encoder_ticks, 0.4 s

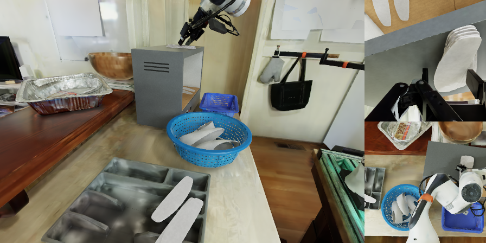R joints -20 20 0 -90 18 147 -17, 768 -249 360, 62 -4 -78, 21 97 12, 52. Camera 403 608 401, 35 -83 -44, -92 -40 4
1820,2275,2051,1022,2257,3718,1854,52

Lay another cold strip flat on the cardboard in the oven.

1819,2279,2052,1028,2264,3716,1851,36
